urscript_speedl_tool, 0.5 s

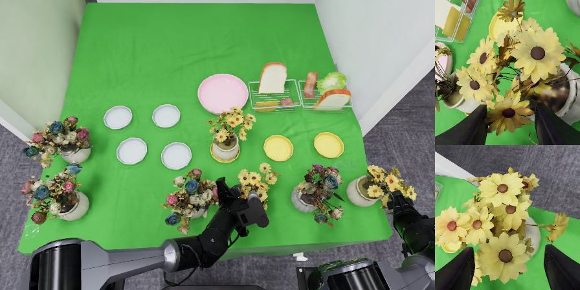R 492 687 179, 31 67 67, 43 53 -73, 56. L 71 688 218, 38 59 71, 40 59 -70, 38. Camera 855, 1 88 47, 100 -1 0

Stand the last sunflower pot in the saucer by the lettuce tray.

speedl(in_tool([0.000, 0.000, 0.000, 0.00, 0.00, 0.00]), a=5) # right
rq_move(114) # right
speedl(in_tool([0.001, 0.001, 0.000, 0.00, 0.01, -0.01]), a=5) # left
rq_move(255) # left
